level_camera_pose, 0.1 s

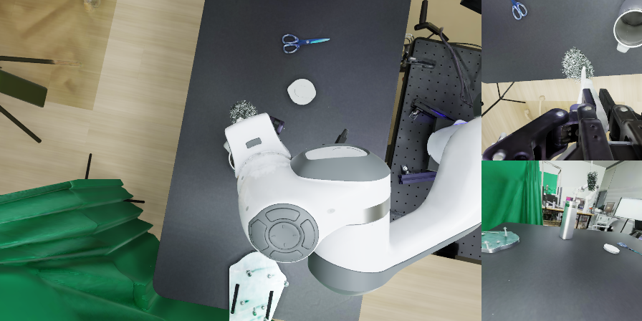R 31 707 74, -3 93 37, -42 33 -85, 12. Camera 1257, 0 100 5, 100 0 0
R508677268497593537458533415012

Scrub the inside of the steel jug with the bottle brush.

R508675271497586551457545422000
